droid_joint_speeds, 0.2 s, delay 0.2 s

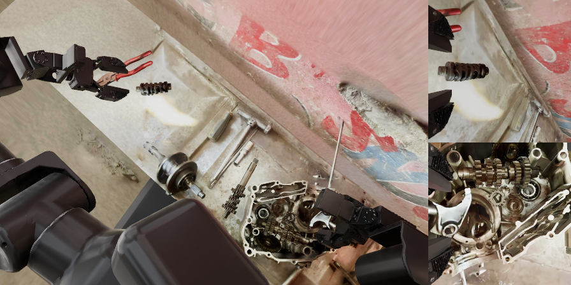R joints -56 -75 77 -136 -4 52 66, 287 -258 135, -13 14 -98, 99 11 -11, 62. L joints 44 103 -30 -85 69 -47 -25, 302 446 102, 48 -57 -66, -77 -64 -1, 54. Camera 179 36 1007, 13 9 -99, 56 -83 0

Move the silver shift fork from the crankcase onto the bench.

[0.00, 0.06, -0.03, 0.00, -0.07, 0.09, -0.03, 0.75, 0.00, 0.00, 0.00, 0.00, 0.00, 0.00, 0.00, 0.34]
